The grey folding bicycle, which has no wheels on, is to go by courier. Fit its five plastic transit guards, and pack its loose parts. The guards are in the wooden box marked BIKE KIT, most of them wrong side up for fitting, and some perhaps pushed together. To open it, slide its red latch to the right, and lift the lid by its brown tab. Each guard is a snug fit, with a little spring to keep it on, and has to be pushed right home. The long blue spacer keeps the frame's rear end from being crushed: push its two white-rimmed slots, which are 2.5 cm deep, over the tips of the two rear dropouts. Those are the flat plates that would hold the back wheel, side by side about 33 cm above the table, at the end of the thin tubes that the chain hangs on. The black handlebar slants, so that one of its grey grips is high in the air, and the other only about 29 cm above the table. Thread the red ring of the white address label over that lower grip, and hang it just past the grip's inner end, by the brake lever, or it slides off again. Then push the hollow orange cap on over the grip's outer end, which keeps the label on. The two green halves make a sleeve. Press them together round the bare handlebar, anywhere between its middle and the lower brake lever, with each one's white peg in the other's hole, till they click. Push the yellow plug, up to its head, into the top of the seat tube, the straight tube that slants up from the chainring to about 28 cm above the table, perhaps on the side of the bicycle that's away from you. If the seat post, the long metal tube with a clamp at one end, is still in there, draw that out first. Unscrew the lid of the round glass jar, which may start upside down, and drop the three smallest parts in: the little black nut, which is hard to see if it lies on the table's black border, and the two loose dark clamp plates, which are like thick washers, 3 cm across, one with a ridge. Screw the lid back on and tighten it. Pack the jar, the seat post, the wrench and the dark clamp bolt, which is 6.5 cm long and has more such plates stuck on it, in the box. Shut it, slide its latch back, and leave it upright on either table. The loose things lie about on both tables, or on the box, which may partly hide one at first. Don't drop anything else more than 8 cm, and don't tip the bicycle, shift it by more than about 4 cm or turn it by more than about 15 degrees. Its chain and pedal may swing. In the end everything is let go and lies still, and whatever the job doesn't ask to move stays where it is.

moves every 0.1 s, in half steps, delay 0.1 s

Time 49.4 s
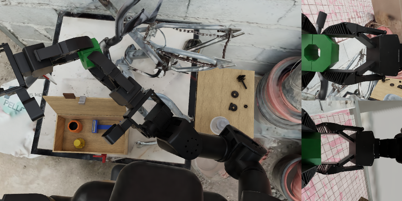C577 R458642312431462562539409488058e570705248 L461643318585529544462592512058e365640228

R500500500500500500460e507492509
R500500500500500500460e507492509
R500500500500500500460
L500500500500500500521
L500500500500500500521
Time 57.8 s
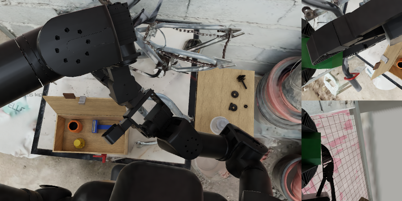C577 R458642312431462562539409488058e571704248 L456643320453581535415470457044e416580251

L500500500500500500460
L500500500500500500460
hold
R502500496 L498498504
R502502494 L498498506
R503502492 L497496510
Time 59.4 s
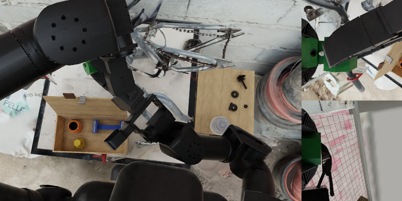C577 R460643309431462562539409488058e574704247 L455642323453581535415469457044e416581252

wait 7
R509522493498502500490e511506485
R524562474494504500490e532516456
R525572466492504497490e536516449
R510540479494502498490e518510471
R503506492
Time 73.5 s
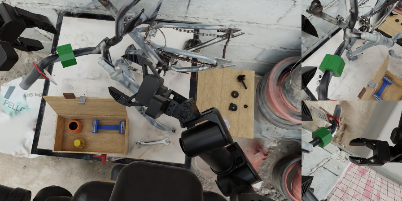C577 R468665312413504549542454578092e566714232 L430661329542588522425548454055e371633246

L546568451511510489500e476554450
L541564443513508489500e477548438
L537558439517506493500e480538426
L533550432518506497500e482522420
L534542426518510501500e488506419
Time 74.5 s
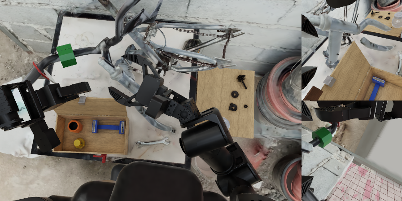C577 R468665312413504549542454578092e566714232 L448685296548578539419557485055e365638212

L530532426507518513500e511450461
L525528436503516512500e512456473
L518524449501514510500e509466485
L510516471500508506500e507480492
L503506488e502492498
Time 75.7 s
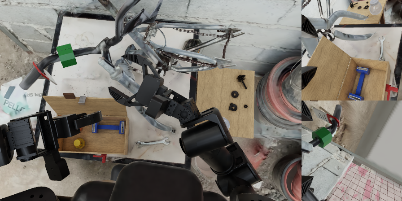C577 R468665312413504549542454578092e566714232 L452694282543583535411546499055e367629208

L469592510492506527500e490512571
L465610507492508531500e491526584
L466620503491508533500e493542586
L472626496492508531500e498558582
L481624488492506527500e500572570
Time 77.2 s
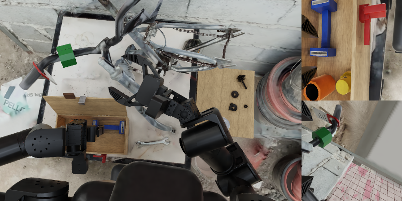C577 R468665312413504549542454578092e566714232 L439748279500596526400499504055e367656235

L500510502500500500489
L500518504500500500489
L500524502498500500487
L500524500498500500492
L500524500
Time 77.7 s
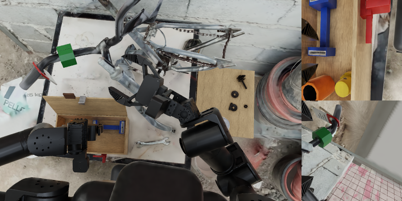C577 R468665312413504549542454578092e566714232 L439751281500596527400499504041e367659235

L502524500
L502524502
L502524502
L500516500500500500460
L500508496498502500461
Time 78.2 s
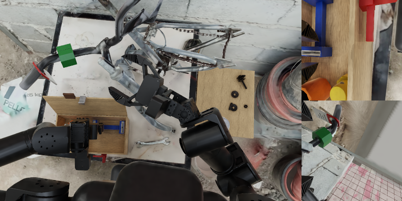C577 R468665312413504549542454578092e566714232 L439756282500596527400499504029e368663235

L502502496498500500472
L502502498500500500482
L502502498500500500482
L500502496498500500482
L500490496
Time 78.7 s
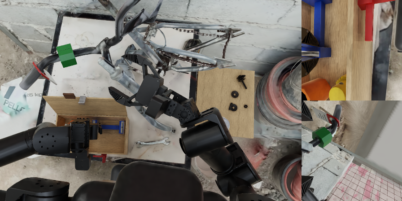C577 R468665312413504549542454578092e566714232 L439757282500596527400499504019e368663235

L500480498
L500472502
L499468508
L499468508
L499468508
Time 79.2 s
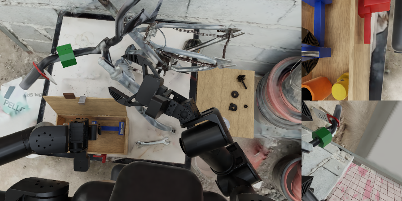C577 R468665312413504549542454578092e566714232 L439751280500597525400499504019e368660235

L500468506
L500468506
L499468508
L499468508
L499468508
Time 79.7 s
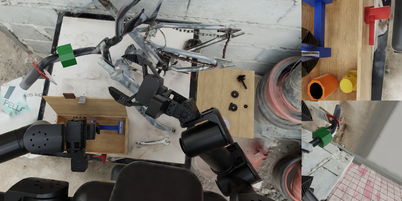C577 R468665312413504549542454578092e566714232 L439745280500597525400499504019e367655235

L500470506
L500470506
L500468506
L499468508
L500468506
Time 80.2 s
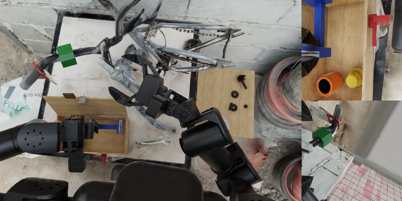C577 R468665312413504549542454578092e566714232 L439738280500597525400499504019e366651235

L500468506
L500468506
L500470506
L500470506
L500480506
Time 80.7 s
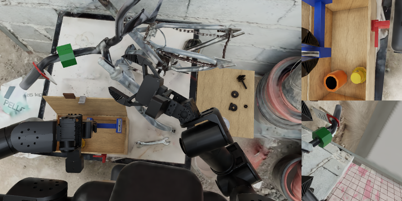C577 R468665312413504549542454578092e566714232 L439731280500597524400499504019e366647234

L498490506
L498494504
L500494504
L500496504
L500496504
L500496502
hold
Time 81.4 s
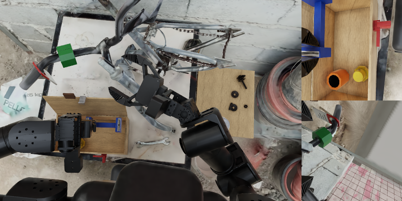C577 R468665312413504549542454578092e566714232 L439730281500597525400499504019e366647234

hold
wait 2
L541488491501506488490e502514506
L615462471500516470490e507542517
L632452460499518466490e510554523
L570472477499510482490e505532512
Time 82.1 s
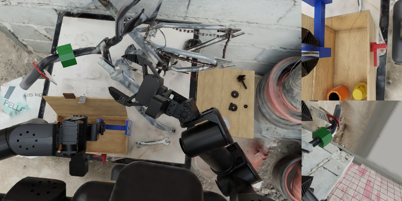C577 R468665312413504549542454578092e566714232 L456724277518595525402515512019e366650236

L515496493
hold
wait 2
L535502491491496485490e504518506
L620494479468484449490e516558523
L699472472444470419490e537598545
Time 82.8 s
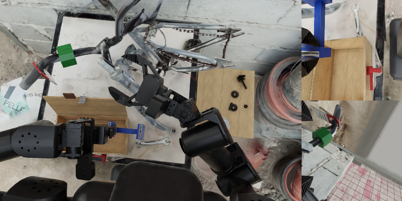C577 R468665312413504549542454578092e566714232 L469722273535592516406534505019e370659240

L722448483435464413490e556612559
L691446493440468427490e562596557
L616468499461480459490e547560540
L544490499485494487490e521524518
L510498501
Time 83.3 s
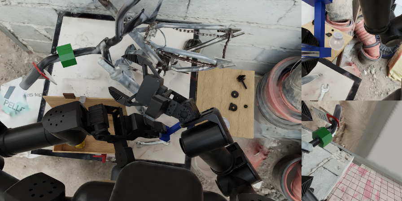C577 R468665312413504549542454578092e566714232 L508712271576565495438570464019e379678250

hold
hold
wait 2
R506502500e504500498
R522508502498498502500e517500487
R548516504496496502500e534502475
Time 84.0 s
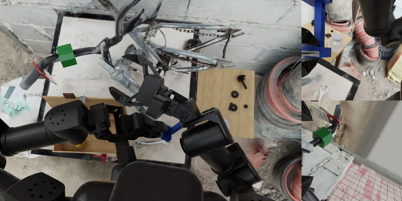C577 R470665312412504548542455579092e569714230 L509712271576565495438570463019e380678250

R574524506496496504500e551500460
R594522503496498506500e564496447
R610520499496498504500e573490440
R622506485500496504500e577480434
R628492476506494504500e582472430
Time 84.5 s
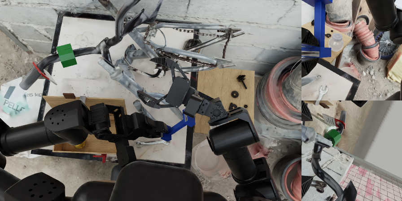C577 R493669309409500542538459583092e584711218 L509712271576565495438570463019e380678250

R627478466508494503500e582462430
R620464457510494501500e577452434
R604450448514492501500e571448441
R588444447516492499500e564444449
R570446449514492497500e553446460
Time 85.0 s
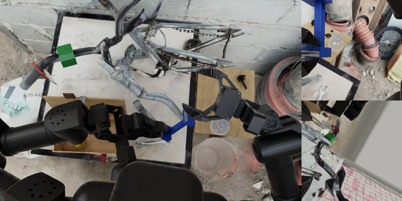C577 R521657295406493533532451581092e603700203 L509712271576565495438570463019e380678250

R552450454514492497500e543454469
R535460465512494499500e530464480
R520478481506496498500e517478489
R508494495e506492496
R504500500
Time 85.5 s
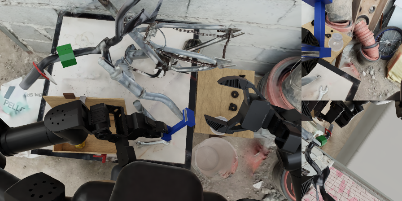C577 R529648287404492527526444578092e610692196 L509712271576565495438570463019e380678250

hold
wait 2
R507536511480498502500e498502496
R513628519433488511500e493504481
R514726503386476519500e487508467
R506766454363468527500e483508459
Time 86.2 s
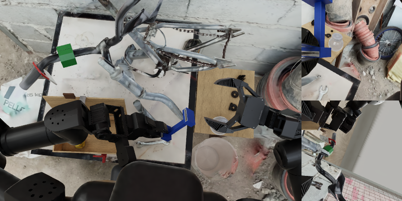C577 R531673288402496519519486597092e609692194 L509712271576565495438570463019e380678250

R497730415373468532500e483504459
R494644423416478525500e488502473
R497558466467492511500e495500488
R498512494494500502500
hold
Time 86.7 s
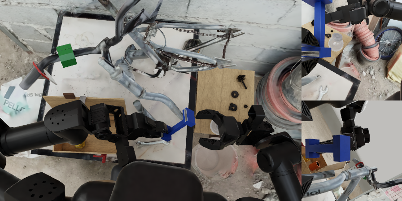C577 R530705275401488508501548588092e607693188 L509712271576565495438570463019e380678250

hold
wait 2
R478498502e496506506
R435492505e487520513
R424486500e483524517
R458488497e489514511
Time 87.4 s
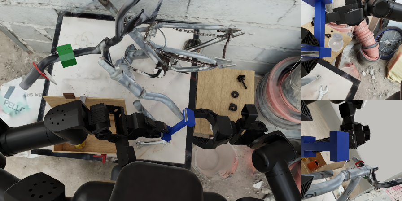C577 R520704275401488509502548588092e606695189 L509712271576565495438570463019e380678250

R490496499
hold
hold
hold
R500502500500498500460
R500502500500498500460
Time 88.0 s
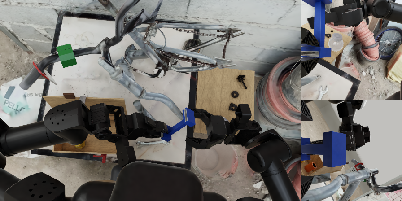C577 R519704275401488508501548588087e605696189 L509712271576565495438570463019e380678250

R500502500500500500460
R500500500500500500460
R500500500500500500460
R500500500500500500460
R500500500500500500469
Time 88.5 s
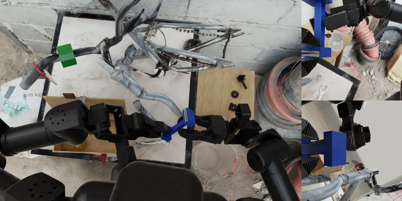C577 R519704275401488508501548588018e605696190 L509712271576565495438570463019e380678250

R500500500500500500483
R500500500500500500483
R500500500500500500483
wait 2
L500500500500500500534
L498500500500500500534
L500500500500500500529
L500500500500500500512
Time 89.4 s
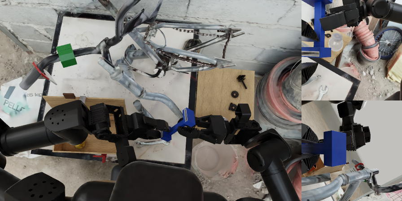C577 R519704275401488508501548588018e605696190 L509712271576565495438570463049e380678250

hold
hold
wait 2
R508504505502502496490e504496500
R531520518507508485490e514484497
R565538537517516467490e529468494
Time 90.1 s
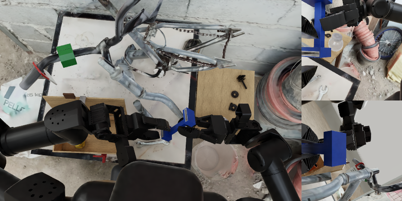C577 R521706277401492510505546589018e607693189 L509712271576565495438570463051e380678250

R600548552526520454490e539452493
R629544564533522442490e546438496
R653532574541520433490e552426500
R666506579550514426490e554414506
R666476583554508420490e551406514
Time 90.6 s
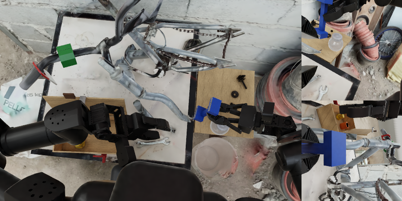C577 R556715294414539532535500594018e618677190 L509712271576565495438570463051e380678250

R650442586559498418490e546402526
R619414588561486419490e541400539
R583396587560476422490e532404551
R544386584558466428490e524410558
R510388577553462434490e515418563
